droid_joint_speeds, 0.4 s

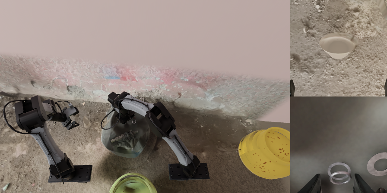R joints 49 137 111 -65 0 6, 299 31 257, -2 -2 -100, 68 -73 0, 35. L joints 26 128 62 -19 29 78, 355 394 165, 28 -40 -87, -80 -59 1, 97. Camera -149 -49 1232, 54 -3 -84, -2 -100 3

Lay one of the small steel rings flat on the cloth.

[-0.10, 0.01, 0.25, -0.34, -0.05, 0.30, 0.68, 0.00, 0.00, 0.00, 0.00, 0.00, 0.00, 0.00]
